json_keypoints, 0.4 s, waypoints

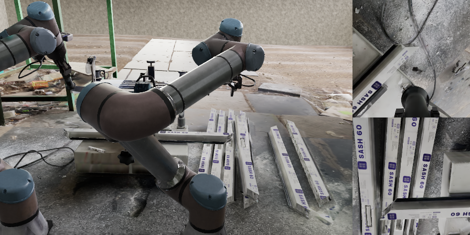R 368 -371 424, 47 1 -88, 2 100 2, 87. L 425 274 485, 58 5 -81, 57 69 45, 30. Camera -765 -224 772, 93 2 -37, 3 -100 1
{"right": {"points": [312.2, -372.4, 529.7, 367.5, -424.9, 422.6, 369.3, -317.5, 424.8]}, "left": {"points": [355.9, 268.3, 582.8, 439.7, 291.3, 496.4, 411.0, 256.4, 473.9]}}

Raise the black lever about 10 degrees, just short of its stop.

{"left": {"points": [378.2, 268.8, 630.9, 444.3, 281.1, 531.0, 432.1, 267.3, 523.2]}}
